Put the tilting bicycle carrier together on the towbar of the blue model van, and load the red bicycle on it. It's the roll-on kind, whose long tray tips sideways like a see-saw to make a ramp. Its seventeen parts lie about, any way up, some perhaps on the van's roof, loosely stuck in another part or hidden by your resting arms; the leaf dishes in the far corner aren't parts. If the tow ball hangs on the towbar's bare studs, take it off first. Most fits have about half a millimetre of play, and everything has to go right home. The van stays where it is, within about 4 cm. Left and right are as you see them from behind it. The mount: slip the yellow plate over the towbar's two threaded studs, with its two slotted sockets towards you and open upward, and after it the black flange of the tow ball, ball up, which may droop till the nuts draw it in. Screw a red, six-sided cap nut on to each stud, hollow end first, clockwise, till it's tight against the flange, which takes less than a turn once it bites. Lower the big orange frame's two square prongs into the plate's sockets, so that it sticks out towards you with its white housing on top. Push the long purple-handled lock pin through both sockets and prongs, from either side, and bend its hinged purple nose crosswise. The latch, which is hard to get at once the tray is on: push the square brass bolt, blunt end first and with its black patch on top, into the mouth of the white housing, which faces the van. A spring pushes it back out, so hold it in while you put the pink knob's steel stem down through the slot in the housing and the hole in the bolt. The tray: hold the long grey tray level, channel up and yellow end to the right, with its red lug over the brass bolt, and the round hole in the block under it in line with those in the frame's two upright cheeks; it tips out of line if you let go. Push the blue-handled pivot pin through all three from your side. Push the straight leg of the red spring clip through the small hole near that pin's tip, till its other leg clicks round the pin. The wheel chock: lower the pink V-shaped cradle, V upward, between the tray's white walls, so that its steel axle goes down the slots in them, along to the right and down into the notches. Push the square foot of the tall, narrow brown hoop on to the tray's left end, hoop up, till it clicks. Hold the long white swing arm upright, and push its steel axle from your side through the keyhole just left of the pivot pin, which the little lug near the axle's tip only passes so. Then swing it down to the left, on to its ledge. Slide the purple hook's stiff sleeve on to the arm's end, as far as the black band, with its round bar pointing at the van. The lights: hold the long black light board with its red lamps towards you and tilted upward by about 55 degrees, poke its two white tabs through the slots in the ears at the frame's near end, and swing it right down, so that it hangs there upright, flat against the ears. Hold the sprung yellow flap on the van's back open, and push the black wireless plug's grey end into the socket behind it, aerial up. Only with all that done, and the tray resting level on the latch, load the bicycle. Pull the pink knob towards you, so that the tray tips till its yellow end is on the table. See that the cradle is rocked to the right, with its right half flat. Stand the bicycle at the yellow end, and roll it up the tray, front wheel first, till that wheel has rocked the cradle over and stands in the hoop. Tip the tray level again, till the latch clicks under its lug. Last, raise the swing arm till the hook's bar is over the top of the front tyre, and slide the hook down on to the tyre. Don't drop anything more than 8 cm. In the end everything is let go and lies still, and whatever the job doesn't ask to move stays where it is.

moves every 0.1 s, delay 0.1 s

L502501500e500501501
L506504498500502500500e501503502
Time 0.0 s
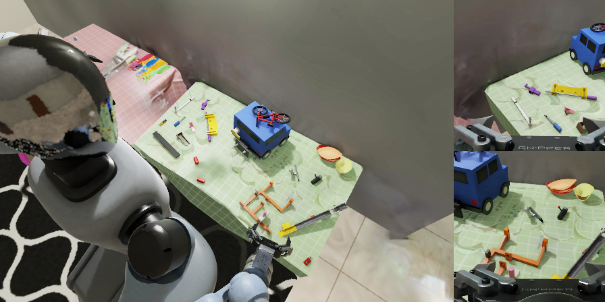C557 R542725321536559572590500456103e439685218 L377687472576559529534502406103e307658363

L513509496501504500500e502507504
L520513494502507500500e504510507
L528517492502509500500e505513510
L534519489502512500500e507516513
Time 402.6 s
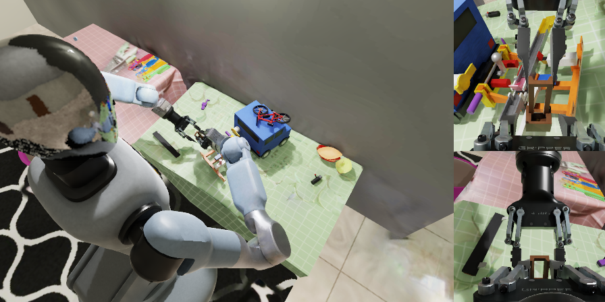C557 R466741431444554563557469576023e530699296 L471755433573562470443530424049e351652429

L499502501
hold
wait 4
L499500500499500500460
L499500500499500500460
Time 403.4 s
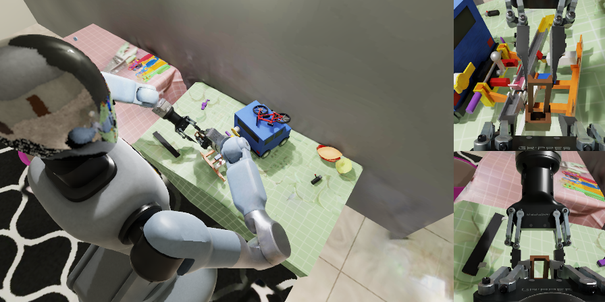C557 R466741431444554563557469576023e530699296 L471755434572562470443529423038e351652429

L500500500500500500462
L500500499500500500472
L500499499500500500472
L500499499500500500472
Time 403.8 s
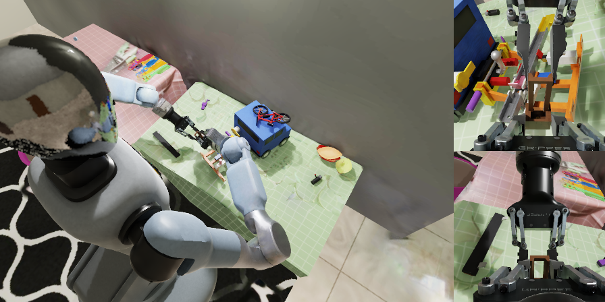C557 R466741431444554563557469576023e530699296 L471755434572562470443529423029e351652429

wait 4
R500500500500500500514
R500500500500500500512
R500500500500500500510
L500501502
L500501502
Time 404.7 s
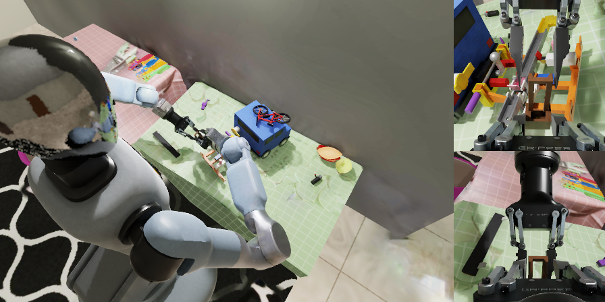C557 R466741431444553563557469576033e530699296 L471755433572562470443529423029e351652429

hold
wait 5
R506495493500500500511
R511490487500500500511
R515488485500500500508
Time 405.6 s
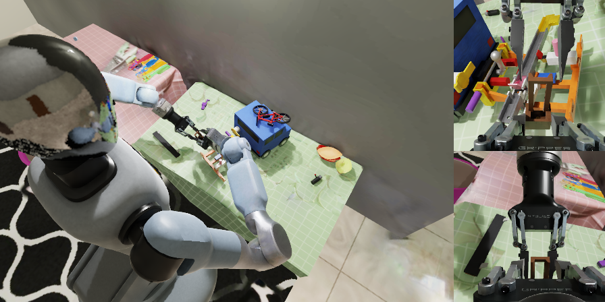C557 R469738429444553563557469576042e531698293 L471755434572562470443529423029e351652429

R513487484
R522492484497503501500
R529498484493506503500
R525501487493506503500
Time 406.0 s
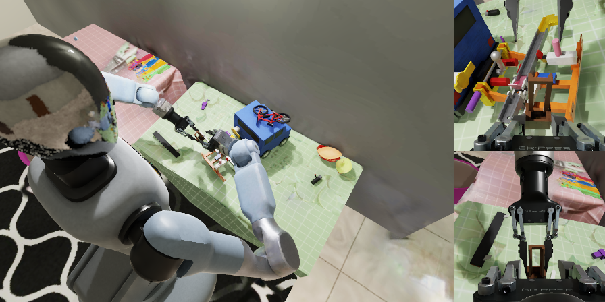C557 R477735422445555563560475576044e535695287 L471755434572562470443529423029e351652429

R525508489493505502500
R527514488492505503500
R529516490493506502500
R528519491492507502500
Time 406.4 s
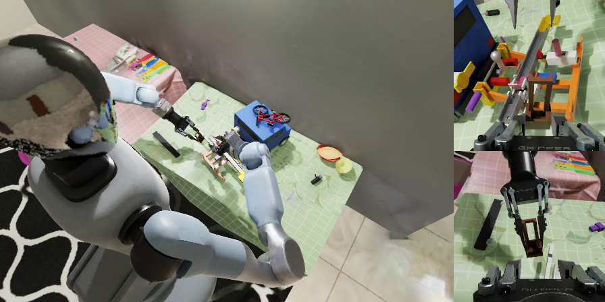C557 R487738418447559561566484573044e537693283 L471755434572562470443529423029e351652429

R527522490491507503500
R526521492493506503500
R523521493493505502500
R520521494493505502500
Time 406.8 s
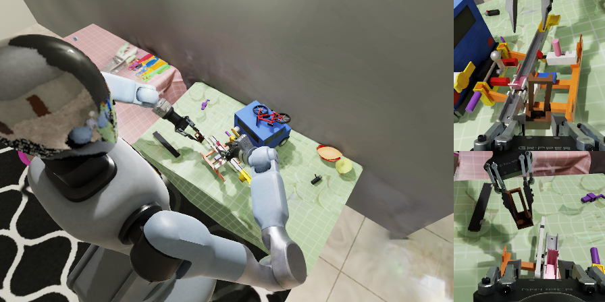C557 R496746415450564558572494569044e537692281 L471755434572562470443529423029e351652429

R517519495494505502500
R514516496495504502500
R509510497497502501500
R506509499498502501500
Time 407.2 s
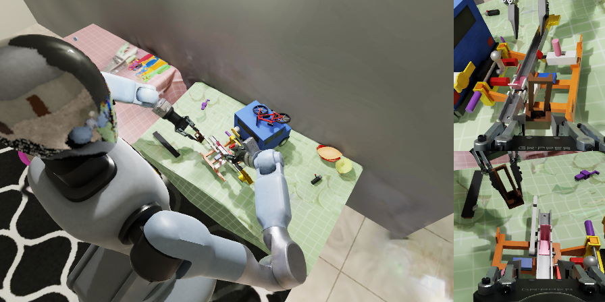C557 R502752414451566557576501565044e537693281 L471755434572562470443529423029e351652429

R504510500498502501500
R504511500497502501500
R504510499497502500500
R503508499
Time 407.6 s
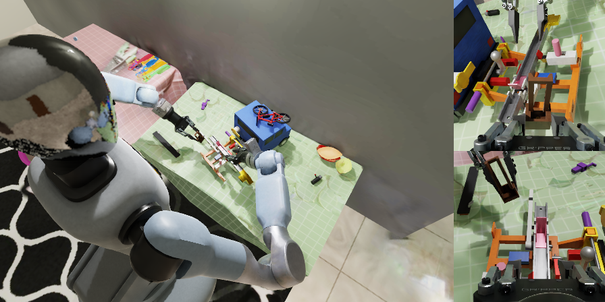C557 R503754414451567556577503563044e537693282 L471755434572562470443529423029e351652429

R503508499498501500500
R503509499
R503508499498501501500
R502505499
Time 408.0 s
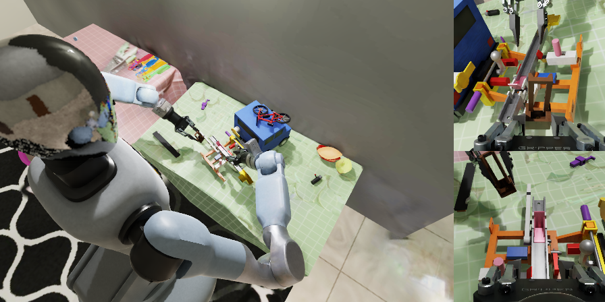C557 R504757414452568555578505563044e536693282 L471755434572562470443529423029e351652429

R501503499
R501502500
R500502500
hold
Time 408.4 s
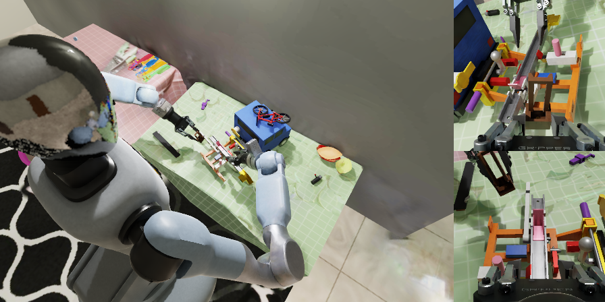C557 R504757414452568555578505562044e536694283 L471755434572562470443529423029e351652429

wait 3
R497506503
R495510506
R495509506
R497508504
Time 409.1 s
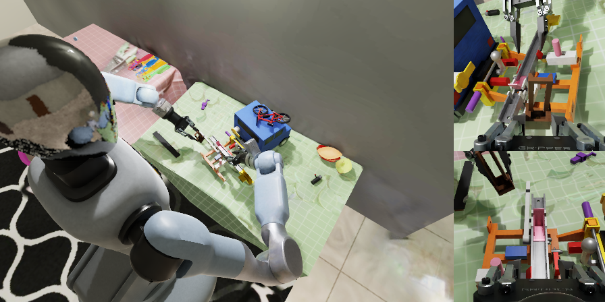C557 R502760416451568555578505562044e535695285 L471755434572562470443529423029e351652429

R497507504
R497506504
R498504502
R499504502
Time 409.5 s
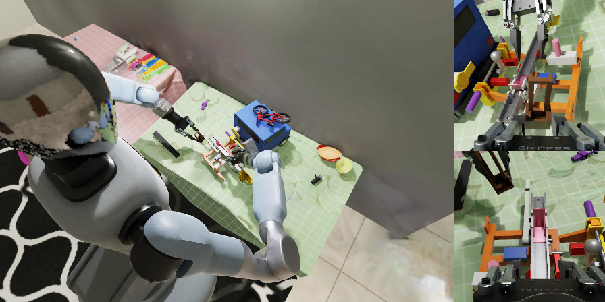C557 R501762417451568555578506562044e534696287 L471755434572562470443529423029e351652429

R499504502
R497505503
R498505503
R498504502e503497501
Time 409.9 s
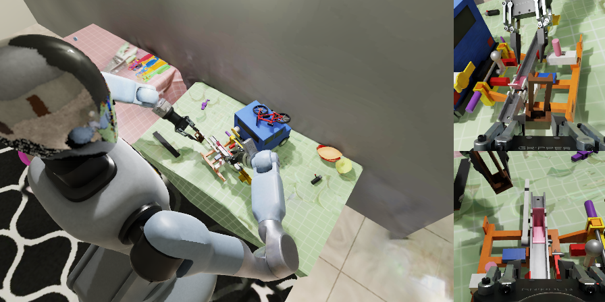C557 R500763418451568555578506562044e534696288 L471755434572562470443529423029e351652429

R500502500e504496500
hold
R502500500
hold
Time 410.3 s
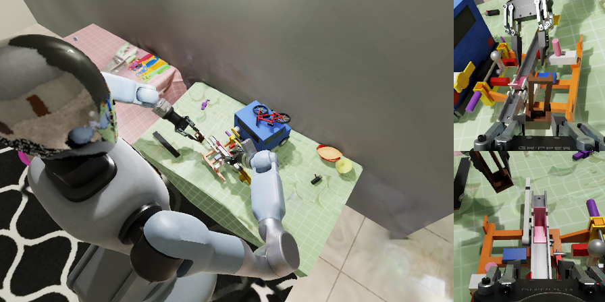C557 R499764418451568555578506562044e534695288 L471755434572562470443529423029e351652429

R501499500501500499460
R501500500500500499460
R499500500500500500467
R500500499500500500476
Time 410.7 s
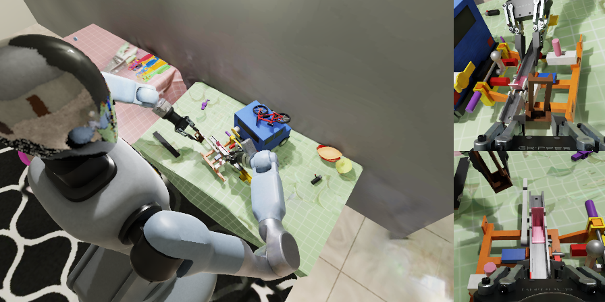C557 R500763419452568555578505562024e534695288 L471755434572562470443529423029e351652429

R500500499500500500476
R499500500500500500476
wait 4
L503499507497504505490
L505499515495507509490
L513499525496507509490
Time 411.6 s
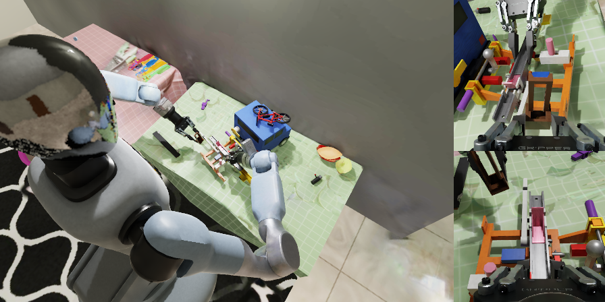C557 R500763419452568555578505562024e534695288 L471755434566565462436521426029e356653431

L513504525496507510490
L509503517499504506490
L508504516499503505490
L505508513497504507490
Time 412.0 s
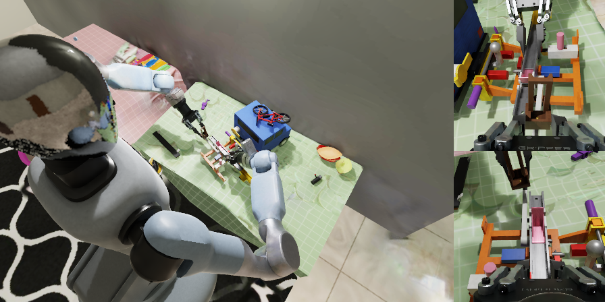C557 R500763419452568555578505562024e534695288 L474757441554570453428510431029e370656436

L511506513498504506490
L505504511499502504490
L503504508499501503490
L502505505498502503490
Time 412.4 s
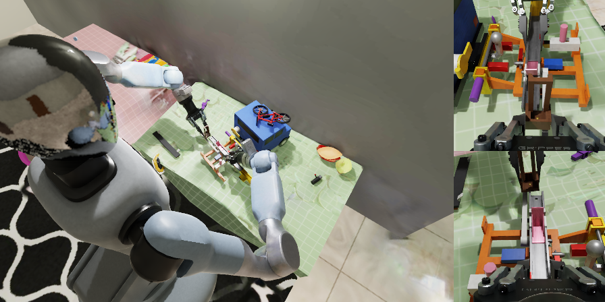C557 R500763419452568555578505562024e534695288 L477759444547572449424503435029e380658437

L504505504498502503490
L503506505499502503490
L502506504499502503490
L502505504499502503490
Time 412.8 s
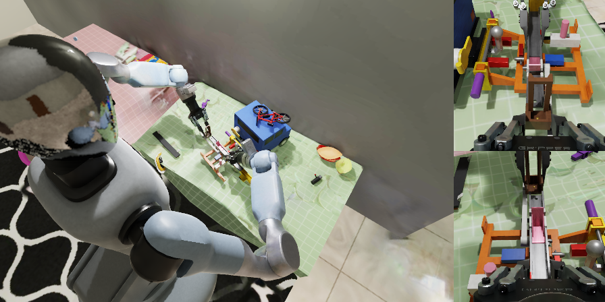C557 R500763419452568555578505562024e534695288 L479761445542573445422498438029e386660438

L502505504499501503490
L501503503
L500502501
hold
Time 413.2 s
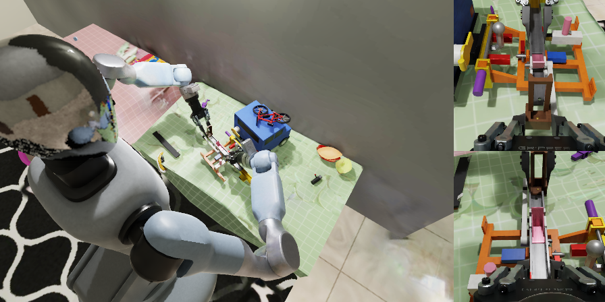C557 R500763419452568555578505562024e534695288 L480762446540573444421496439029e390661437

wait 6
L499500499
L498500498500498500490
L500500496
L500500495
L502500496
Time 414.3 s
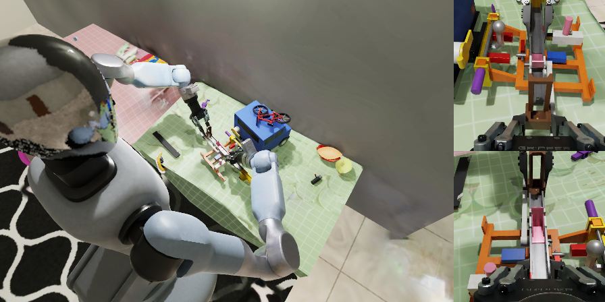C557 R500763419452568555578505562024e534695288 L480762444540573445422495437029e389661438

L501501499
L501500500
L501499500
L501499499
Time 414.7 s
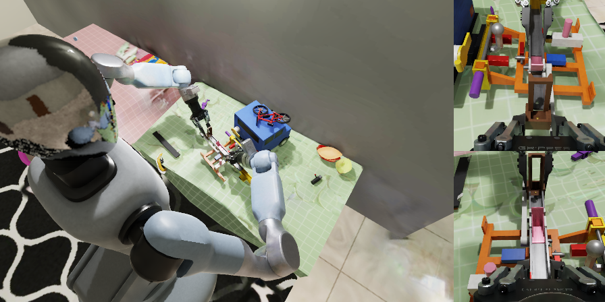C557 R500763419452568555578505562024e534695288 L480762444540573445422495437029e389661438

L500498499
L500499498
L500501498
L501501498
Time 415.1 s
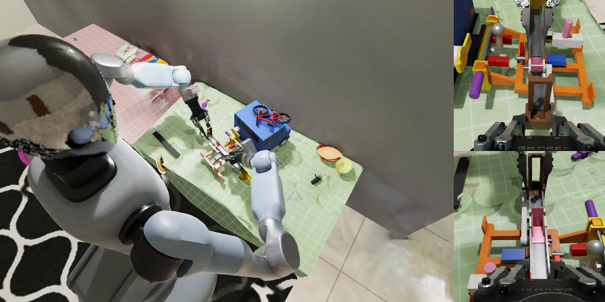C557 R500763419452568555578505562024e534695288 L480762444541573445423496437029e389660438

L502501498e504496501
L503500498e503495501
L503499498
L503499497
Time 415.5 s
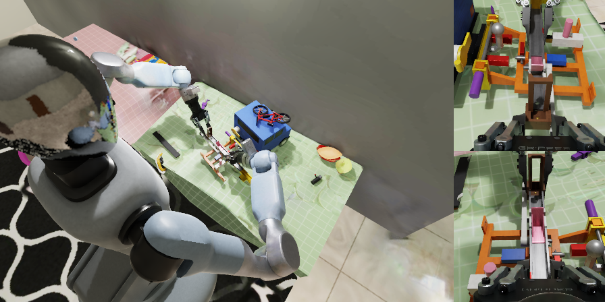C557 R500764419452568555578505562024e534695288 L480762444540573445423495437029e389659438

L503499496
L503499496
L502500496
L502500497
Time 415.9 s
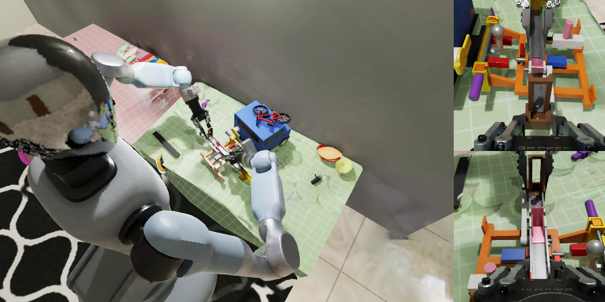C557 R500763419452568555578505562024e534695288 L481762443541573445423496437029e389659438

L502500497
L502500497
L502500498
hold
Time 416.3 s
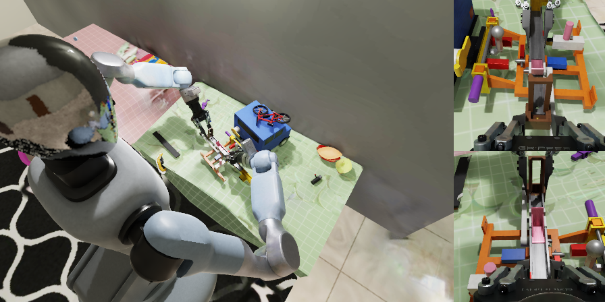C557 R500763419452568555578505562024e534695288 L481762442541573445423496437029e389659438

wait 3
L501500499
R499500501 L501500498
L502500497
R499500502 L503500496
